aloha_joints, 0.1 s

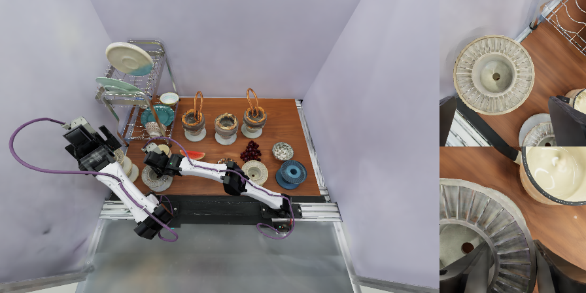R joints 76 152 145 -43 21 22, 198 299 89, 48 51 -72, 72 -69 0, 39. L joints 47 52 74 -57 2 1, 170 478 321, 58 58 -58, 70 -71 0, 86. Camera -182 5 961, 50 0 -86, 1 -100 1
[0.814, 0.911, 1.298, -1.003, 0.031, 0.025, 1.00, 1.334, 2.650, 2.535, -0.748, 0.359, 0.386, 0.46]

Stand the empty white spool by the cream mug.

[0.814, 0.911, 1.298, -1.003, 0.031, 0.025, 1.00, 1.334, 2.650, 2.535, -0.748, 0.359, 0.387, 0.68]
